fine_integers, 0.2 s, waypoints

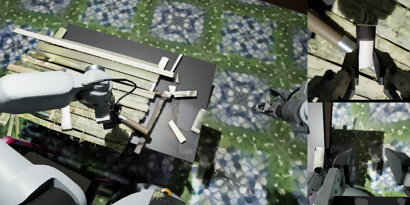R 549 -211 117, 32 22 -92, 8 -98 -20, 46. L 312 310 67, 1 0 -100, -54 84 0, 21. Camera 109 46 914, 36 15 -92, 39 -92 0
54883,-21141,11749,-28845,-674,-4895,4613,31219,31011,6683,-8743,30110,4,2053

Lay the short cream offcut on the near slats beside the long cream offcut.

54879,-21145,11744,-28860,-689,-4895,4662,28582,36432,6326,-8958,30122,-22,0
